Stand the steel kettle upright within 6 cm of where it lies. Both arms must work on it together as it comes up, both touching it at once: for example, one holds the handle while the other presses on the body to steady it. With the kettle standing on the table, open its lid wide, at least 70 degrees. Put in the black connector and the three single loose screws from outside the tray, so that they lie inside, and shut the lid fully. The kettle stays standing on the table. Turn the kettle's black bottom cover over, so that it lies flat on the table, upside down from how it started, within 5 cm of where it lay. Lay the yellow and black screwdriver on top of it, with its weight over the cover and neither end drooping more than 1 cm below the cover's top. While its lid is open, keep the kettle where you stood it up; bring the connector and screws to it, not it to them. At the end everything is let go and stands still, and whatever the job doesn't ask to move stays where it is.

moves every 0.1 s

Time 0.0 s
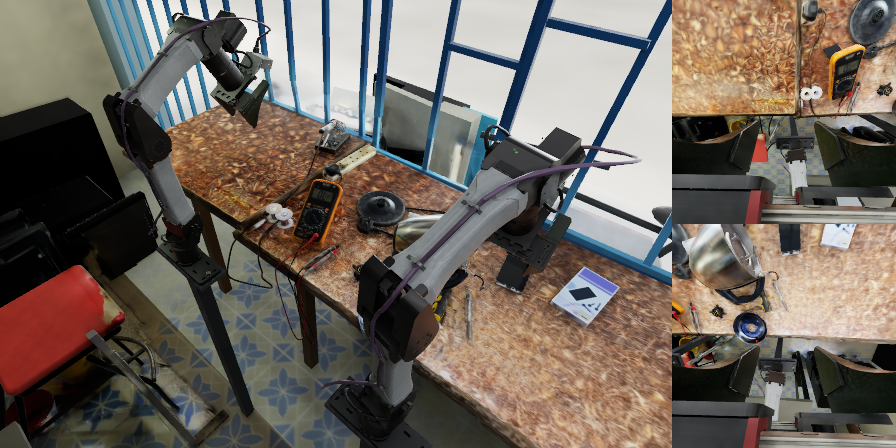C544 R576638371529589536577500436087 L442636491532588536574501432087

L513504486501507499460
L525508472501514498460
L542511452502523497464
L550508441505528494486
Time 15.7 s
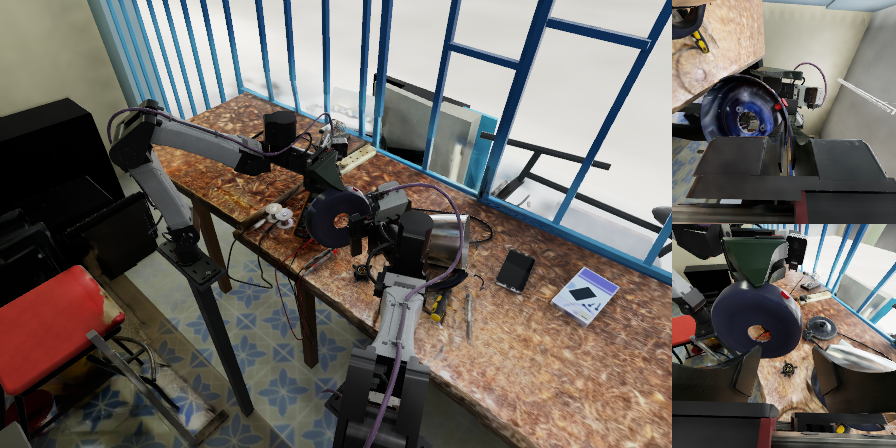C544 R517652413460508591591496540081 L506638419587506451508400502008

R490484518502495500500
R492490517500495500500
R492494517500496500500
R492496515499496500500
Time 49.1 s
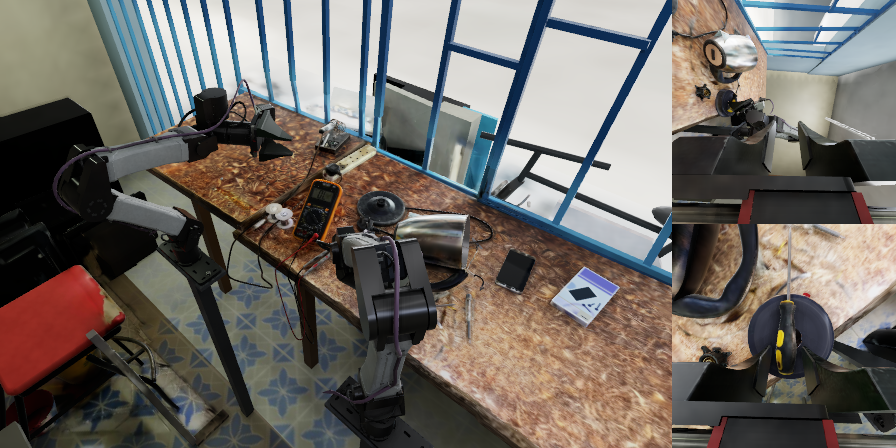C544 R535702386566575512515503401048 L476632453600505493506400506034

R497465499
R496450501500498500500
R501447501498487498500
R508452497494476496500
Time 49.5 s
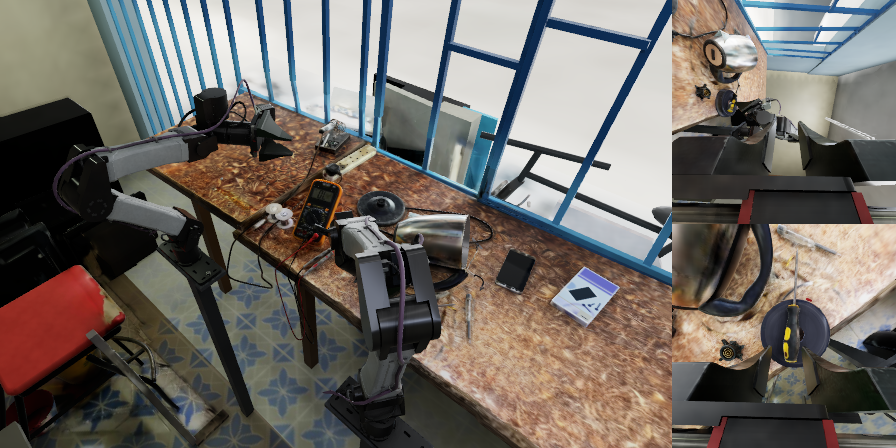C544 R534691389565574517520504402048 L476632453600505493506400506034

R513463493488466493500
R516470496486460492500
R518476499486457491500
R516481502486455491500
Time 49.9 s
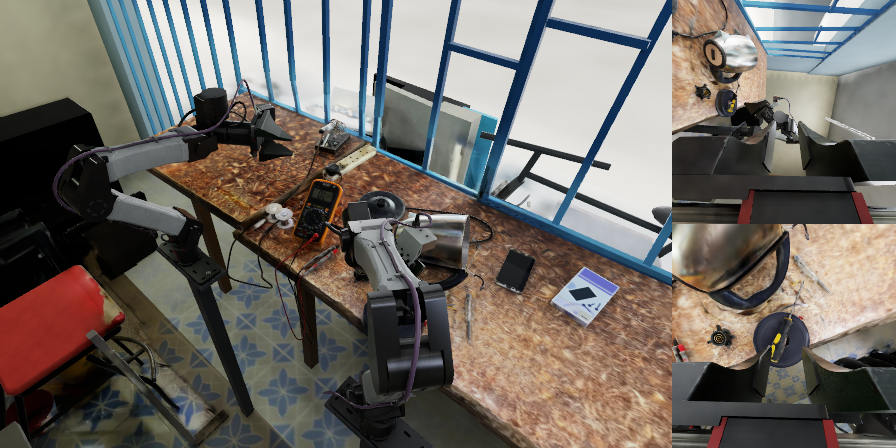C544 R540682386563572529552490415048 L476632453600505493506400506034

R513482505486453492500
R510481510488451493500
R509481512489450494500
R508481513490449494500
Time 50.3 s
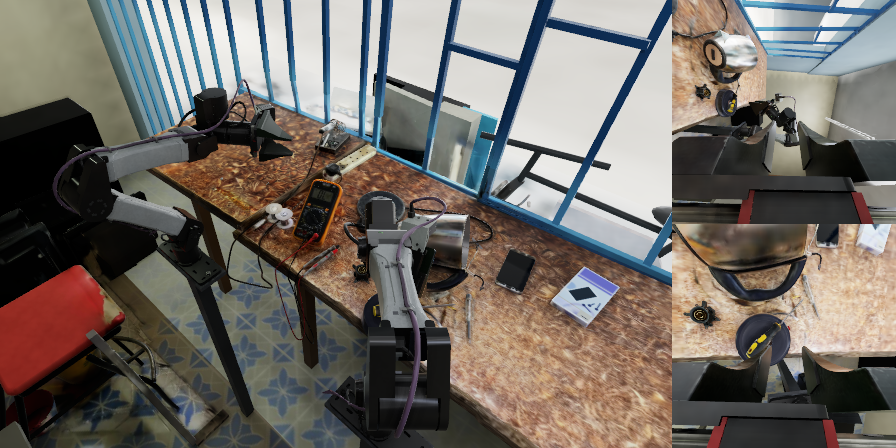C544 R546677385553574542579474444048 L476632453600505493506400506034

R505487517490449494500
R503492520491448494500
R501498525492447494500
R500501527494447495500
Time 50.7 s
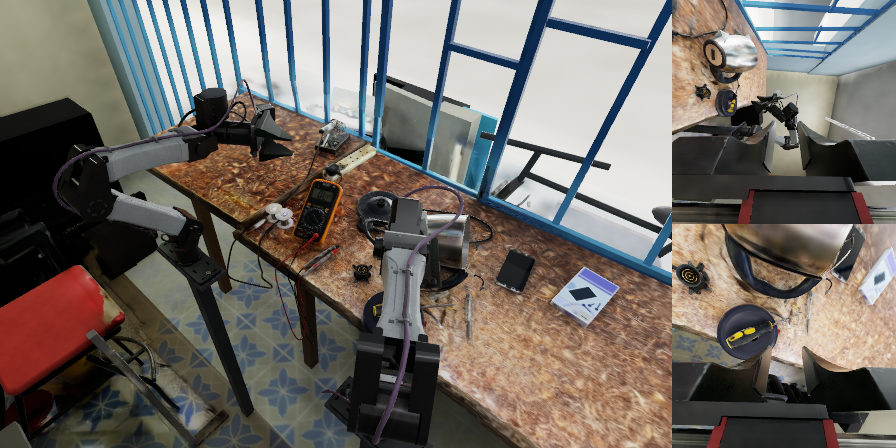C544 R550677386538579549592465486048 L476632453600505493506400506034

R499503530494447495500
R499505531494447495500
R499505531495447495500
R500500533497447495500
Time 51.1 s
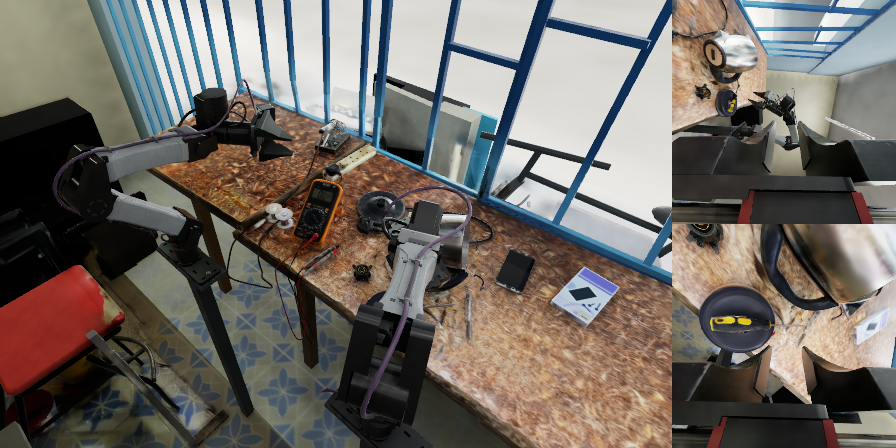C544 R552683389518586548588464532048 L476632453600505493506400506034

R501495535499447495500
R502492536499447496500
R499503536500454497500
R495515536501461498500
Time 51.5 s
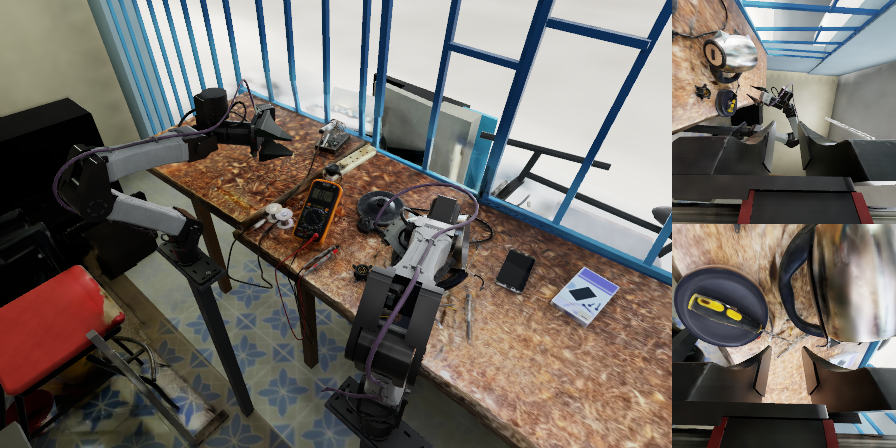C544 R554687396502590543565466568048 L476632453600505493506400506034

R491525535503473500500
R492527539506483501500
R493516533509489501500
R492506525509492502500
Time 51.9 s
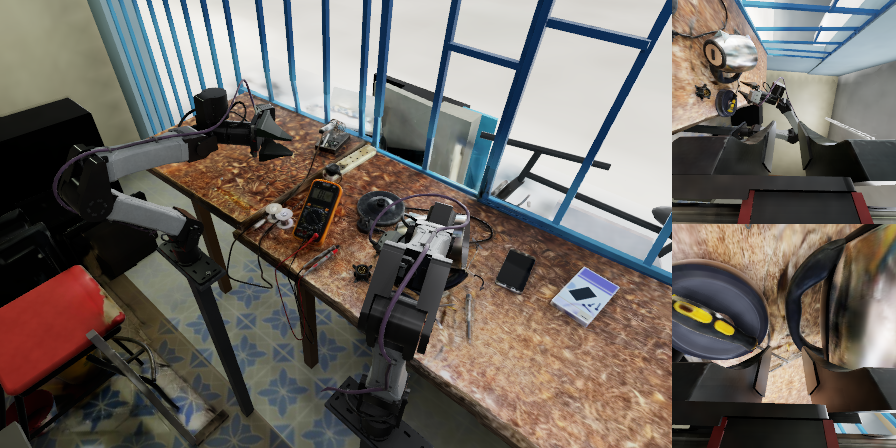C544 R554696401497592540554468578048 L476632453600505493506400506034

R493496520509494502500
R493494518508495503500
R492495516507495503500
R492495514507495503500
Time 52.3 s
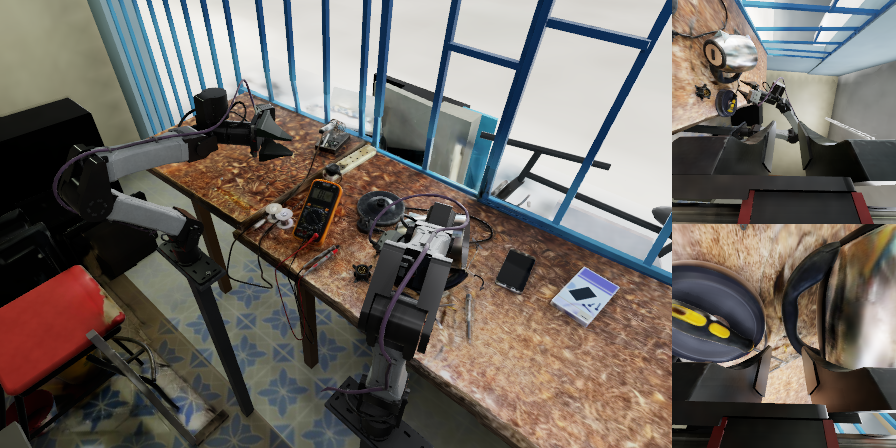C544 R554696402498591541553466578048 L476632453600505493506400506034

R492495514507495503500
R491496514506495504500
R491496513506495504500
R491496513506495504500
R491496513506495504500
R491496513506495504500
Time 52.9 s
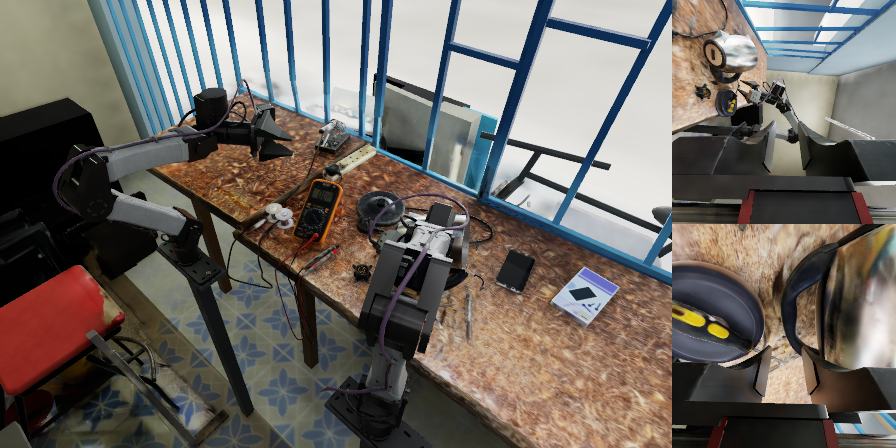C544 R554696402497591542553466577048 L476632453600505493506400506034

R491496513506495504500
R492496511505495503500
R494497509504496502500
R497498506502498501500
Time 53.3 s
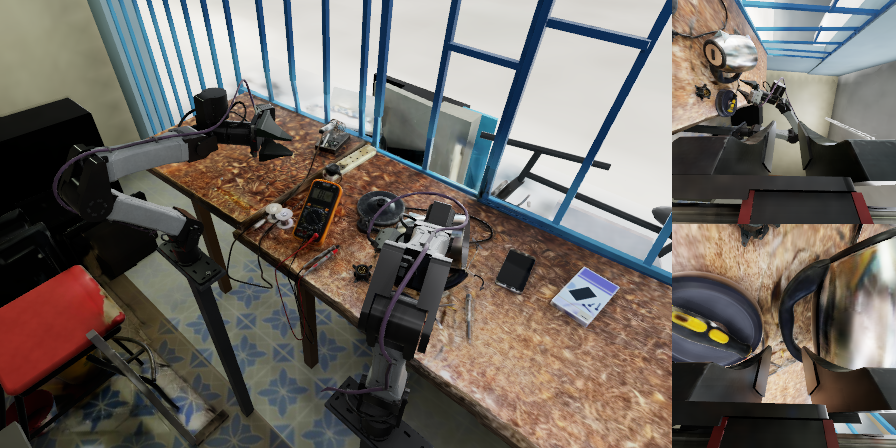C544 R553695404494589545551464578048 L476632453600505493506400506034

R498498504
R499499503
R499499503
R499499503
R499499503
R499499503
R499499503
R500499502
R500499502
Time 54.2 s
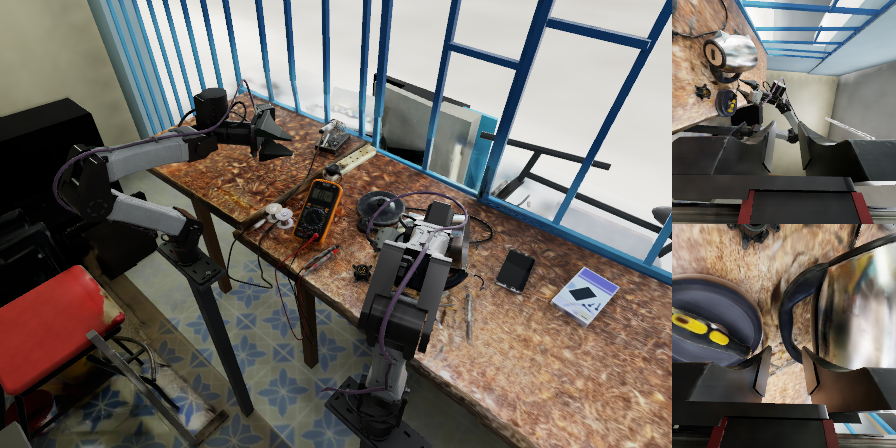C544 R552695405493589545551464578048 L476632453600505493506400506034

hold
hold
R502503503500501499500
R504508505500503497500
R502514508500504497500
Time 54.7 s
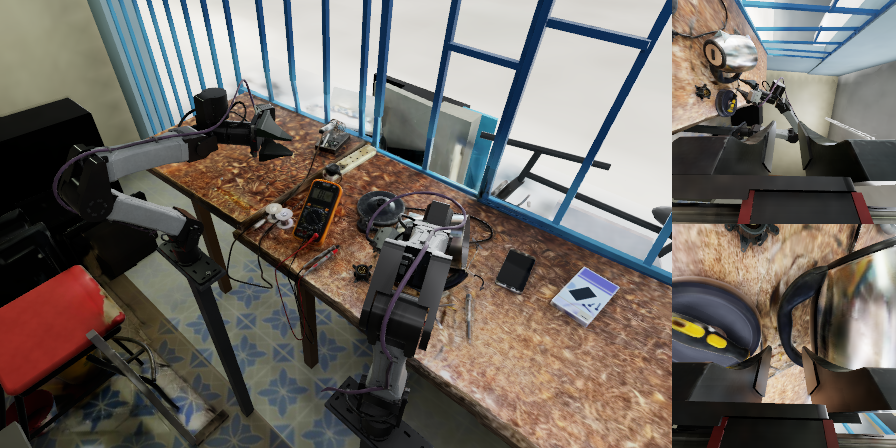C544 R552696407493589546550463578048 L476632453600505493506400506034

R501518509500505497500
R502521507499506498500
R503521507499506498500
R505519507500506498500
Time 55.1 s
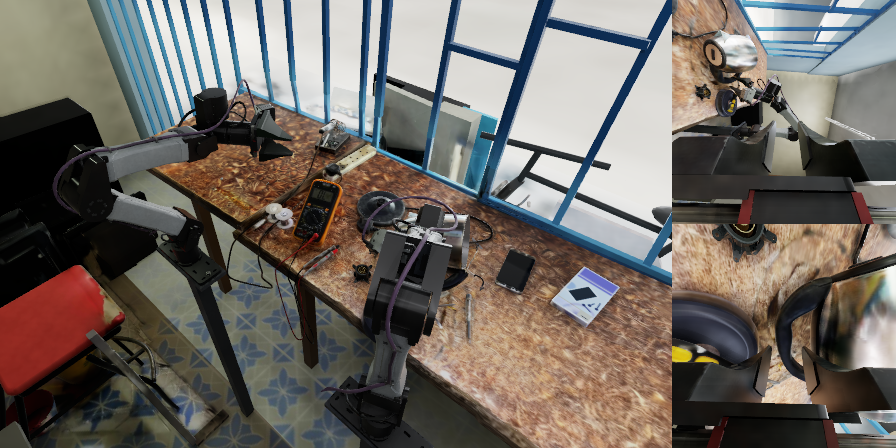C544 R551702410494589546550463578048 L476632453600505493506400506034

R505518506500505498500
R505518505500505498500
R504518505499504498500
R501514503499504500500
